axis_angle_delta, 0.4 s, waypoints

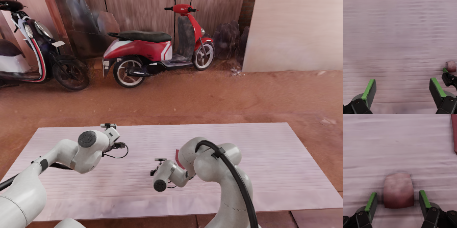R 462 0 9, 63 1 -78, 1 -100 0, 75. L 460 270 340, 47 0 -88, 1 -100 0, 91. Camera -81 -31 1159, 70 -5 -71, -4 -100 2

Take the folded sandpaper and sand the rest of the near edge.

right position: -0.1 -0.2 0.4; rotation: -0.34 -0.82 0.46 0.4; gripper: 7.5
left gripper: 9.1
